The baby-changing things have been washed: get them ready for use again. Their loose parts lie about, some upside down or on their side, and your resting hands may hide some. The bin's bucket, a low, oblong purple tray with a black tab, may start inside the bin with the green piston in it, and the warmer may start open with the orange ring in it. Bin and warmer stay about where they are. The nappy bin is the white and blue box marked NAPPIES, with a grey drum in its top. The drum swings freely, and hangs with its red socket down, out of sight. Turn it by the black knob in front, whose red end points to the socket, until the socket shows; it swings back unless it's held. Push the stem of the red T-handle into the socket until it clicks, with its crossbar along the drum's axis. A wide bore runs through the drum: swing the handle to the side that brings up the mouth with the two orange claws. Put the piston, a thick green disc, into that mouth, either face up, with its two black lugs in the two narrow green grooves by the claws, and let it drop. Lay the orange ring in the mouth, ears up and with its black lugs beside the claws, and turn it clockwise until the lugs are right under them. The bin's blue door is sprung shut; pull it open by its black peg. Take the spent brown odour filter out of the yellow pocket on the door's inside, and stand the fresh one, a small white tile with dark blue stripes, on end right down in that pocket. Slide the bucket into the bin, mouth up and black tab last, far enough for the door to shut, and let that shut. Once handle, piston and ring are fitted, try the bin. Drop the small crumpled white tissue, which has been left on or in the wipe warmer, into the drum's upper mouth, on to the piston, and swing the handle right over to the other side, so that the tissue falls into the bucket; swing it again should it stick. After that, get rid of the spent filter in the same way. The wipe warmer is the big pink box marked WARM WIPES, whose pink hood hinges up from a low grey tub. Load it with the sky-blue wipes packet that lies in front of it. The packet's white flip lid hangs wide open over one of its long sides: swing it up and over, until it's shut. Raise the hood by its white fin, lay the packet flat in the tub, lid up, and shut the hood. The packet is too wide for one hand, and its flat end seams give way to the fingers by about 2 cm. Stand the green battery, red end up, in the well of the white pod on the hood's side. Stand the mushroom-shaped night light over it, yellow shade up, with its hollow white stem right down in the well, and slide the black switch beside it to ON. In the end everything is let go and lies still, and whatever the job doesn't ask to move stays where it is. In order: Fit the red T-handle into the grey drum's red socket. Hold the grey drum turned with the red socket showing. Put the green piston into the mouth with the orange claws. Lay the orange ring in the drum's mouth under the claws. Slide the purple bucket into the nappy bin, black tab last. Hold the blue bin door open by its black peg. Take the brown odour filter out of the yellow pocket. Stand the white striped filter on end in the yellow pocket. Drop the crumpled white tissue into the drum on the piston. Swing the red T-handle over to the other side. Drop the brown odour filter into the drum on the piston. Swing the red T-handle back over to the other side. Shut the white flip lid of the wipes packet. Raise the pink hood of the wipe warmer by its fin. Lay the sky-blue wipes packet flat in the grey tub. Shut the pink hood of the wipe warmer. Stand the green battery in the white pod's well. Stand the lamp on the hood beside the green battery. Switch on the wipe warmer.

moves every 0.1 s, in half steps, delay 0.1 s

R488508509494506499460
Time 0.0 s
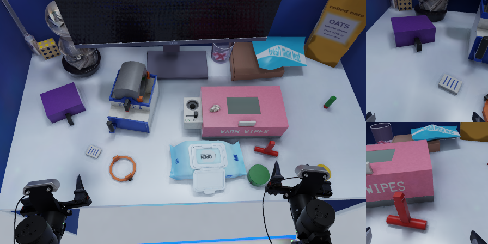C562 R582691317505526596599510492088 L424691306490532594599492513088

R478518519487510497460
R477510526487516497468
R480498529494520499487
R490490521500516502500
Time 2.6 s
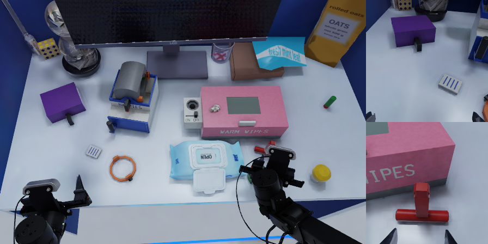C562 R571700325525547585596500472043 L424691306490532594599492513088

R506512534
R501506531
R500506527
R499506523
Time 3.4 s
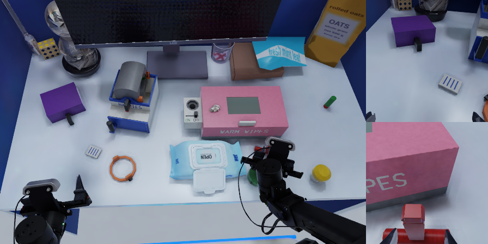C562 R574705333526548584596500471043 L424691306490532594599492513088

R500502516
R498500511
R495498507
R495498505
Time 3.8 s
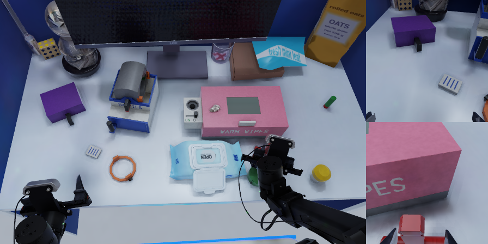C562 R575706335526547584596500471043 L424691306490532594599492513088

R497498503
R497498503502498502464
R497498503502498502464
R498500500500498502478
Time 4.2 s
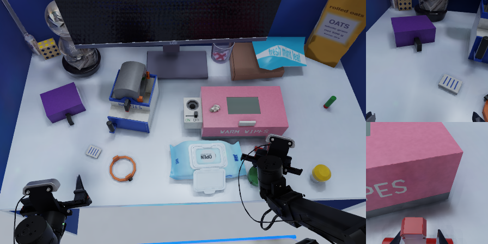C562 R574705336525547585596501471022 L424691306490532594599492513088

R500502498500498500491
R500502498500500500491
R500500500500500500491
hold
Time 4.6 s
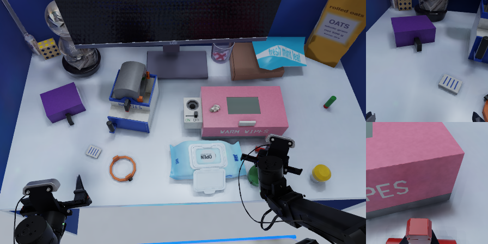C562 R574705336524547585596501472016 L424691306490532594599492513088

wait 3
R500482500
R500464500498500500490
R504462499495502503490
R509476496489506507490
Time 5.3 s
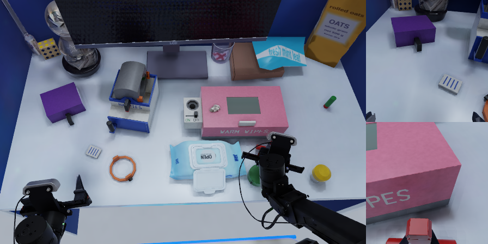C562 R574701336524547585596502472016 L424691306490532594599492513088

R515490495482508512490
R518494496477510515490
R521500495474514520490
R523506493470516523490
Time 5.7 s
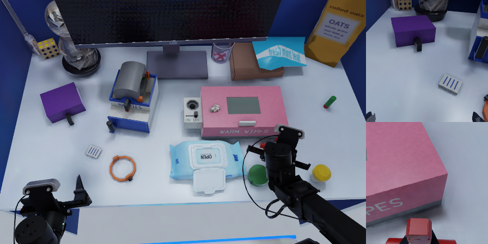C562 R577698336525557578594505466016 L424691306490532594599492513088

R525510492469516525490
R524514490467516526490
R524516490467516526490
R523516491466516524490
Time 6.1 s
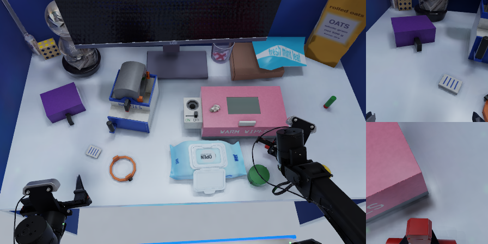C562 R582699335522575563588511455016 L424691306490532594599492513088

R523516491466516524490
R523514491467516526490
R522514489467516526490
R522514489469516525490
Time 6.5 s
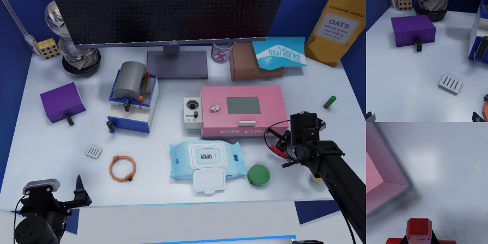C562 R587701335516589544581514443016 L424691306490532594599492513088

R520516489469516525490
R520514489467516526490
R520512487467516526490
R519512485467516526490
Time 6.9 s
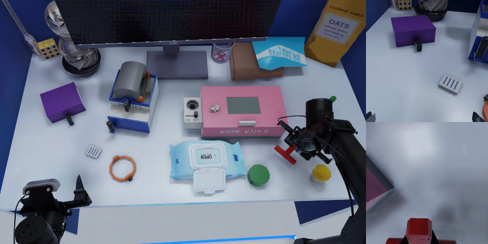C562 R592703334505597524572514432016 L424691306490532594599492513088

R519512485467516526490
R519510485467516526490
R517510484465516526490
R517510484465516526490
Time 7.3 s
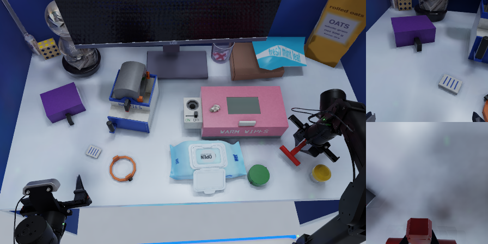C562 R597706334491599505562509422016 L424691306490532594599492513088

R514514482467516526490
R513514483469516525490
R505518485477510517490
R499518486486504511490
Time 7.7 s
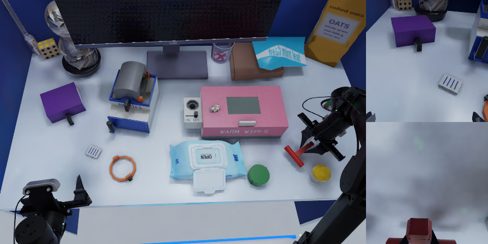C562 R601709333478597489552502415016 L424691306490532594599492513088

R495516489492502508490
R496512493495502505490
R497510495
R495512495
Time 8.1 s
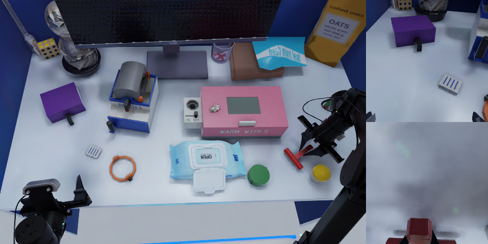C562 R601712332475596485551500414016 L424691306490532594599492513088

R495514495
R495514495
R495510495
R495510495
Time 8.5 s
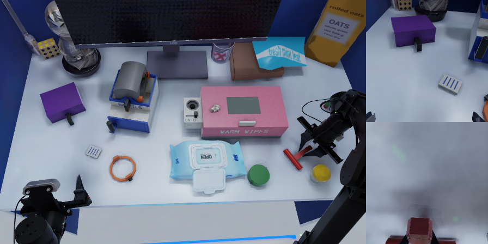C562 R601714332475596485551500414016 L424691306490532594599492513088

R494508493
R494508493
R494506493497500503516
R494506493497500503516
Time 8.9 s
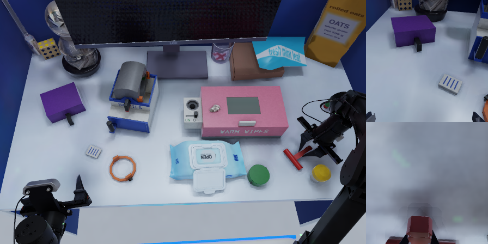C562 R601714332475596486551501414017 L424691306490532594599492513088

R494504493497500503512
R495498497
R497498497
R497498497
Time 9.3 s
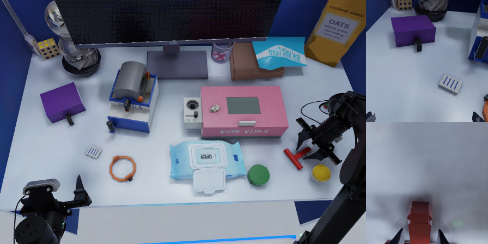C562 R601715332474595485551500414030 L424691306490532594599492513088

hold
hold
hold
hold
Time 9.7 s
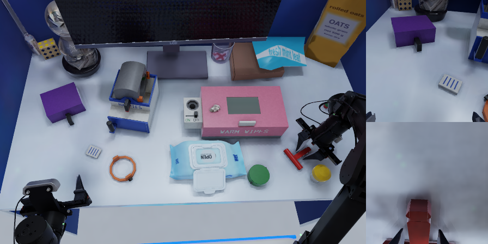C562 R601715332474595484551500414030 L424691306490532594599492513088

hold
R500490502502500498500 L521496522504504501460
R500478502505500495500 L543492544509508502460
R503472503506500490500 L547484553515508503460
R498476500509500484500 L543474556521506501475
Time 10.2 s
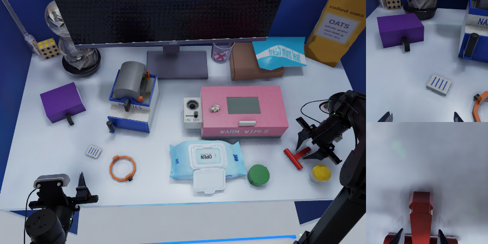C562 R600713332475596486551501414030 L430693311495532595600494507049

R493486497511500477500 L546472559520508500487
R490488500515500476500 L546470557520508500500
R495490503519502473500 L548468557522508499500
R495490503519502473500 L549464561522508499500
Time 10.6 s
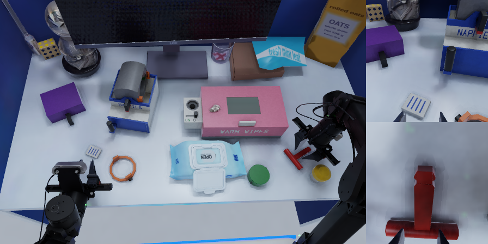C562 R597710330486599492552500415030 L439692320501526597600495500031

R495490505517502474500 L548464557522510499500
R497492507517502474510 L550466556523510501500
R499494504518504471510 L552472556521510501500
R501494504519504473506 L551472554519510502500
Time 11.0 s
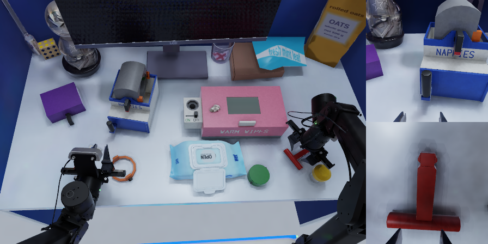C562 R595709329501600500553500415037 L449689331507517598600496493031

R504496507519504473500 L549474553517510502500
R506498507517504476500 L546480549515510503500
R506496507516502478500 L542484542513510501500
R506496509514502480500 L536486531511510502500
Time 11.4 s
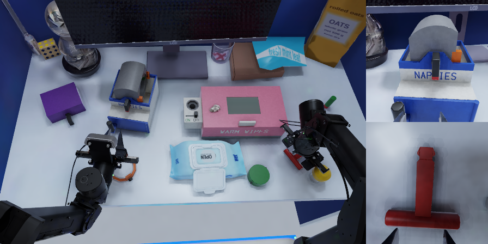C562 R594709328515598509552500415040 L458687341513509599599499487031

R506498507519502473500 L520488516506506501500
R505500505523504466500 L508492506
R505496505526504461500 L502496502
R506494507528504461500 L504496499
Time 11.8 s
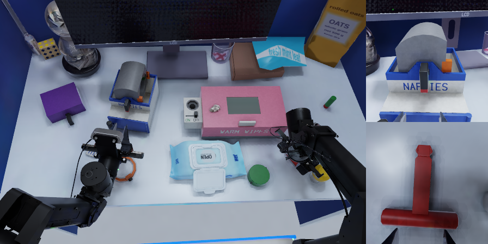C562 R593710327530594518553499415040 L461685344516506599599499484031

R503492505528504461500 L502498500
R501490506528504461500
R499486506529506463500
R499484506529506465500
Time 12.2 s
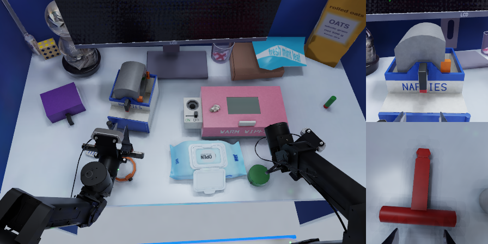C562 R592710326550582530554498416040 L461685344516506599599500484031

R502486508523506474500
R501486506521504475500
R498488502522504470500
R498488500521504473500
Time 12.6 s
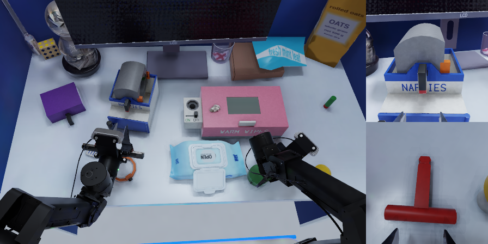C562 R590709325562569538553499415040 L461685344516505599599500484031

R503488503515504484500
R508488506510504492500
R508492506507502494500
R506492507505502495500
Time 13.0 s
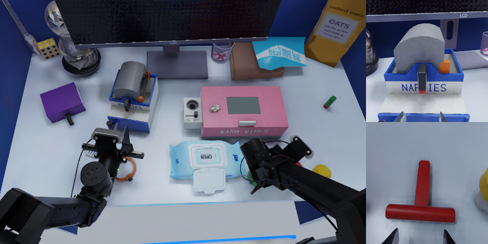C562 R590709325567562541552500415040 L461685344516505599599500484031

R506492507505502495500
R505494505
R503496503
hold
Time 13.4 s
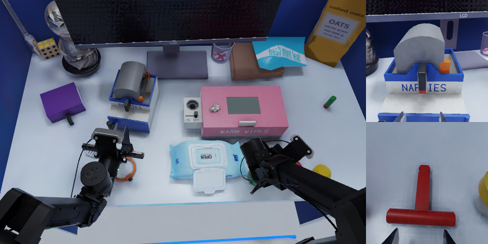C562 R590708325568560542552500415040 L461685344516505599599500484031

hold
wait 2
R522508516500502500500 L503504524
R543514529502504500500 L505510548502498500500
R534514523 L503508540
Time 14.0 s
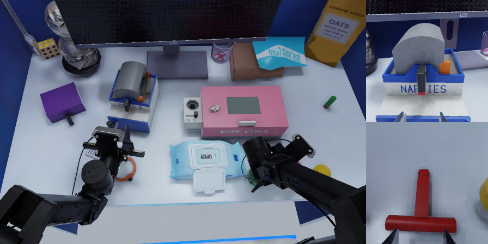C562 R594708327570559541550501413040 L462686347516505599599500484031

R523520521 L503504532
R523524519 L503500532
R525526519 L503502532
R512518516 L501502522
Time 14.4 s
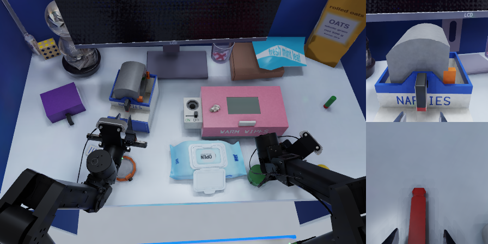C562 R600712331571558540548501413040 L463687354516504599599499484031

R507514513 L502504520
R507514511 L502504520
R506514509 L502504520
R504512507 L502504518
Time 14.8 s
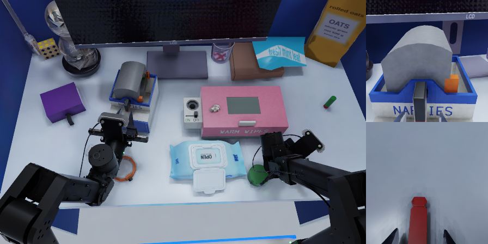C562 R603713333571558540549501413040 L463687357516504599599499484031

R499512504 L501506512
R496512501497498505500 L501504512
R494510499497498505500 L499504515
R494510499497498507500 L500504516
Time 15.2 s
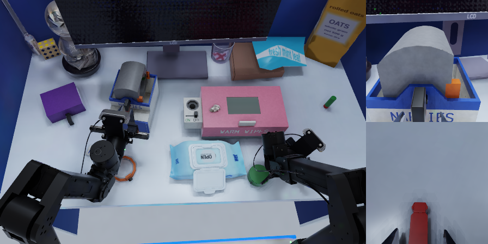C562 R604714333571557540549500413040 L464687360516504599599499484031

R494510499497498507500 L500504510
R494510499497498507500 L501504504
R492510500499496504466
R492510500499498504466
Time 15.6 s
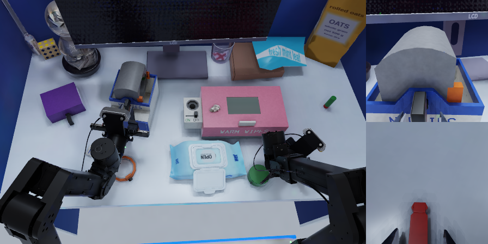C562 R604714333572557540549500413034 L464687361516504599599499484031

R492508502499498506479
R494508499499498504491
R494508499499496504491
R494506499499496504491
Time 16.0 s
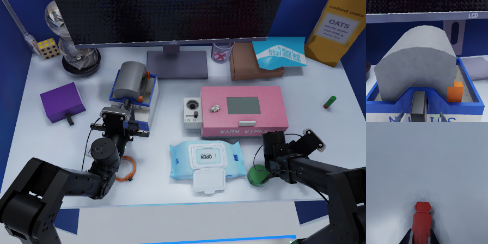C562 R604714333571557540549501413016 L464687361516504599599499484031

R494506499 L500500502500500500469
R494506499 L500500502500500500469
R496506499 L500500500500500500483
R496506499 L500500500500500500490
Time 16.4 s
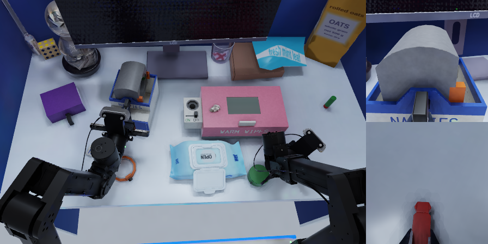C562 R604714333571558541549501413016 L463687362515504599599500485011

R496506499 L500500500500500500490
R496506499 L500500500500500500490
R496506499
R496506499
R496506499
R496506499
R496506499
R496506499
R496506499
R496506499
R493480497 L500500500496500484490
R490452494498496502490 L500500500495502468490
R484432491499490496490 L502500500493502459490
R482426494502484491490 L502500500492502457490
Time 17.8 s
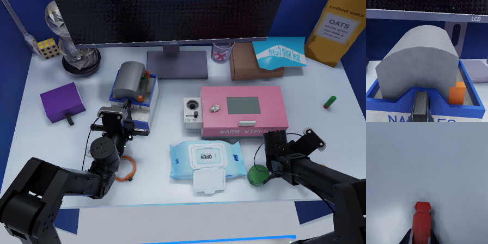C562 R601711333566562542552503415016 L463687362516504599598489485011

R466436493500472492490 L502500500492502455490
R456442494502464489490 L502500500494502454490
R447448493502460489490 L502500500494502456490
R448450495502460489490 L502500500494502456490
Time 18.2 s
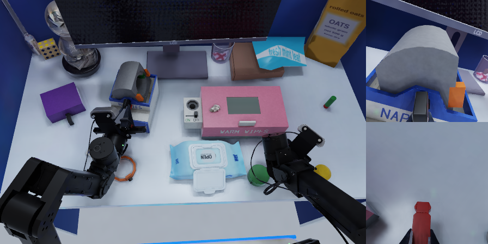C562 R592701331556562555569504427016 L463687362517504598592462486011

R448452497502460491490 L502500500492502457490
R449454499502460491490 L502500500493502459490
R449454501504460491490 L502500500492502457490
R449456503504460491490 L502500500494502456490
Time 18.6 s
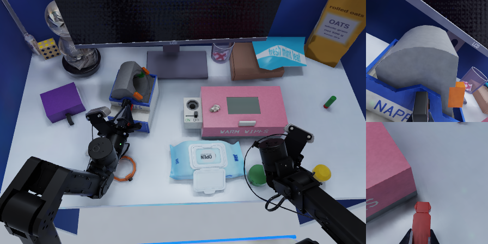C562 R580694331538562569586504449016 L463687362518504598579440488011

R452458507504460491490 L502500500494502454490
R453460511504460491490 L502500500494502454490
R454458516506460492490 L502500500494502454490
R455458520509460494490 L502500500494502454490
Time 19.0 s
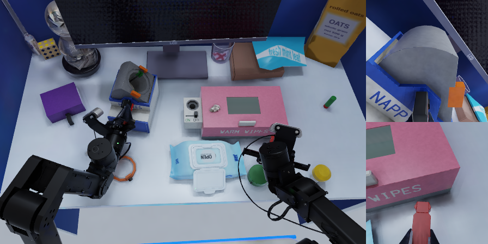C562 R569690331518562576597503475016 L463687362519502598560420490011

R457458526509458494490 L502498500492502455490
R457458528511458495490 L502498500492502457490
R458460532511458495490 L502500500494502456490
R458462534511458495490 L502500500494502454490
